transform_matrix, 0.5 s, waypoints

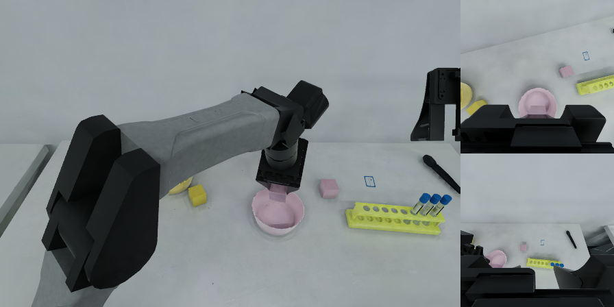R 338 -298 283, 74 0 -67, 0 -100 0, 73. L 365 -56 116, 43 -21 -88, -32 -94 6, 31. Camera -18 55 586, 72 -2 -69, -1 -100 1
right matrix: 0.668 0.001 0.744 0.338 0.001 -1.000 0.000 -0.298 0.744 0.001 -0.668 0.283; gripper: 0.073
left matrix: 0.843 -0.322 0.431 0.365 -0.255 -0.945 -0.206 -0.056 0.473 0.064 -0.879 0.116; gripper: 0.031

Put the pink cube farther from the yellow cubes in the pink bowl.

left matrix: 0.852 -0.348 0.391 0.359 -0.292 -0.936 -0.195 -0.061 0.434 0.052 -0.900 0.104; gripper: 0.000
